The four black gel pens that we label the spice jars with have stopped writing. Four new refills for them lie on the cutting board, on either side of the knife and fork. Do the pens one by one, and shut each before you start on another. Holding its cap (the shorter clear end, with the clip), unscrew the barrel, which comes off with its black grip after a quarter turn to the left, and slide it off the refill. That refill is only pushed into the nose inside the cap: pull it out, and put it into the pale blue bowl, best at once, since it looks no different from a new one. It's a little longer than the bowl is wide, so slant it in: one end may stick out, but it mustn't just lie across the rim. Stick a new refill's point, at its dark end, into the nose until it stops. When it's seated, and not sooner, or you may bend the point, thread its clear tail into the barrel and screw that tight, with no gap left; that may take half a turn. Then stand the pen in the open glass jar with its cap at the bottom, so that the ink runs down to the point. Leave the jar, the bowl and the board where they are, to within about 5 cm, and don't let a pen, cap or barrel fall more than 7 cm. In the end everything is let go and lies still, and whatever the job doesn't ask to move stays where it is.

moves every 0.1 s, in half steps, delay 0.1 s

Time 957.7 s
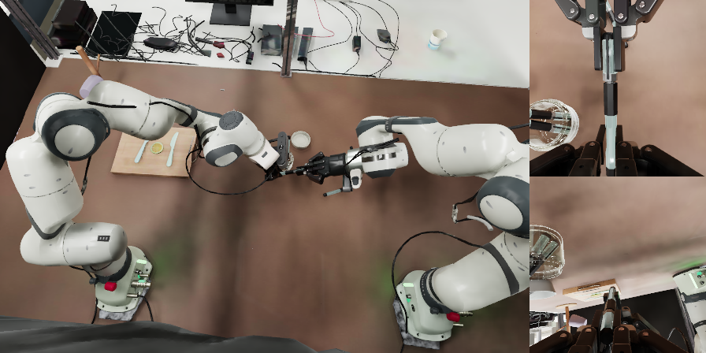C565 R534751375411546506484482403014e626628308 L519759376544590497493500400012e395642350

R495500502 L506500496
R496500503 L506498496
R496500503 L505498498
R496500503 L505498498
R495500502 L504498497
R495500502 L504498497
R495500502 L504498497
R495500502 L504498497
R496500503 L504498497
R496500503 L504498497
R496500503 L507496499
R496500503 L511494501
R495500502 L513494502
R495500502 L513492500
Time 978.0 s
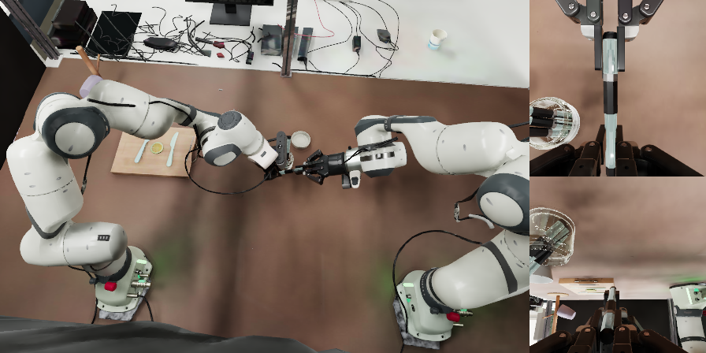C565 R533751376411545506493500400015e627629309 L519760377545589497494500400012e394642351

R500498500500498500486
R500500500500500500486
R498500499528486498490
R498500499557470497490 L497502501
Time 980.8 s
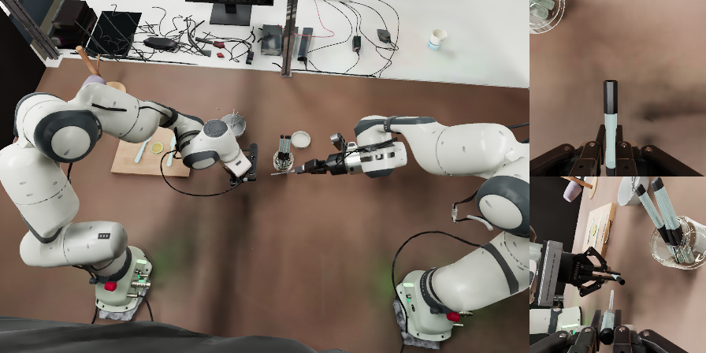C565 R533751376411545506545587520015e626628308 L482780380517599499494500400012e391638347

L491512500503500513490
L490514502501500507490
L490520502
L493524496500500504490
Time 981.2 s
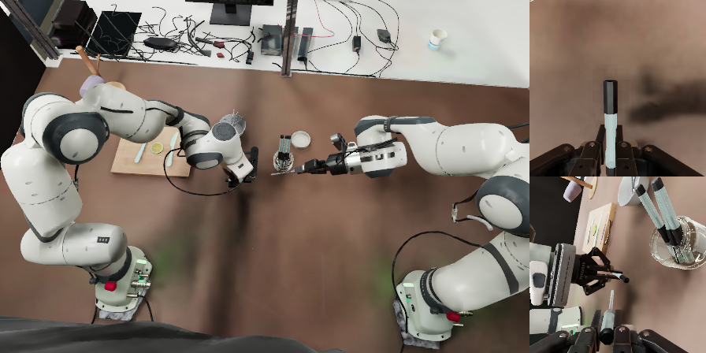C565 R533751376411545506545587520015e626628308 L476785380504600500494500400012e395639347

L499518497
L497514501500502504490
L496514500
L496514500500500504490
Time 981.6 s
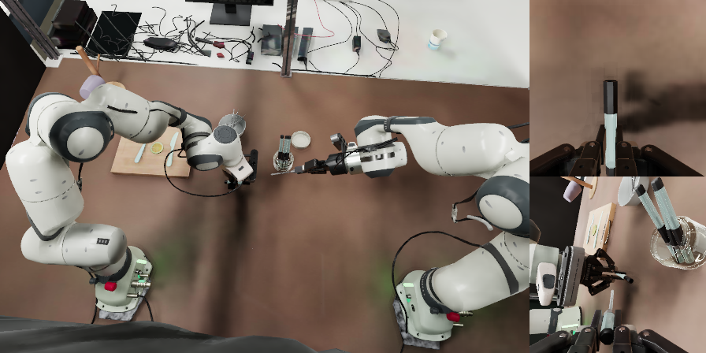C565 R533751376411545506545587520015e626628308 L475788380502600500493500400012e396640348

L496514498
L501508498
L503504499
hold
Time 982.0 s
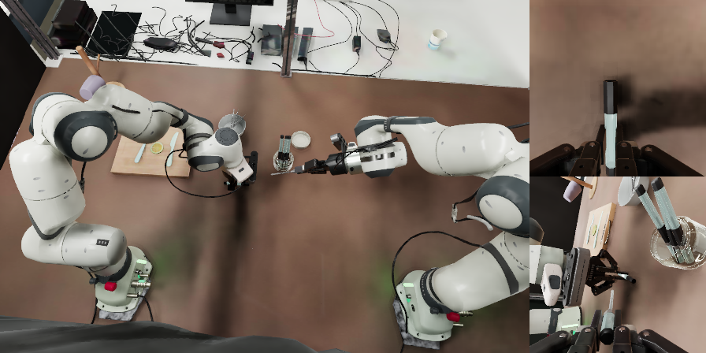C565 R533751376411545506545587520015e626628308 L474790380500600500494500400012e397642350

hold
hold
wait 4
L501498498499500502516
L501498498499500502516
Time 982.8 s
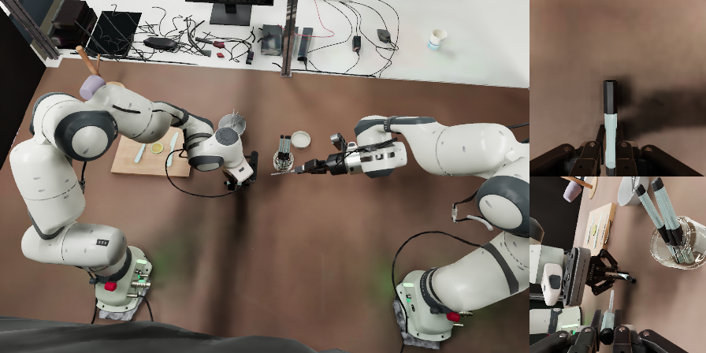C565 R533751376411545506545587520015e626628308 L474790380500600500493500400012e397642350

L501498498500500500516
L498500499500500500508
L507480499499500493500
L516456499500500487500
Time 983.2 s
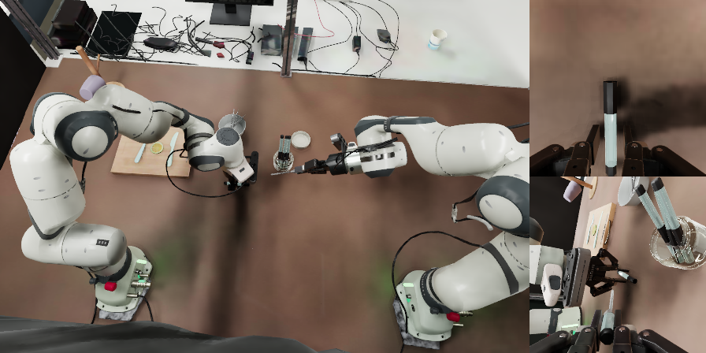C565 R533751376411545506545587520015e626628308 L475790380501600500493500400028e397641349

L533448496499500484500
L547456492498500486500
L565468490496502485500
L564468496499502484500
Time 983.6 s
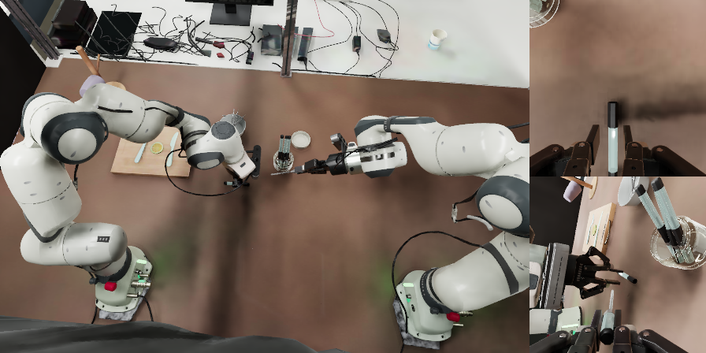C565 R533751376411545506545587520015e626628308 L484781379512599500494500400028e394639347

L559468498499500484500
L561468495499500484500
L563468494496502485500
L563468495496502485500
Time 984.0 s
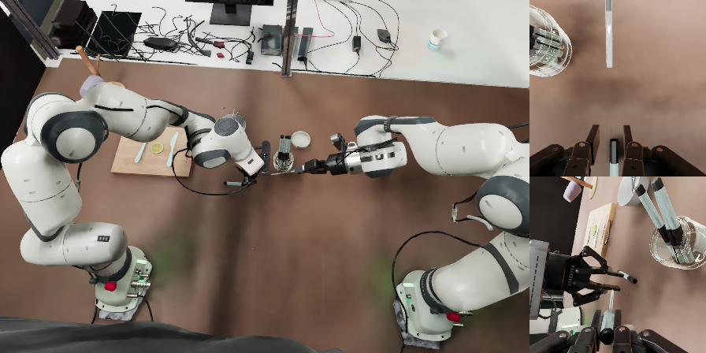C565 R533751376411545506545587520015e626628308 L497774379524597499494501400028e394640348

L560466496498500486500
L561464495499500484500
L569456492499500484500
L577450494499500484500
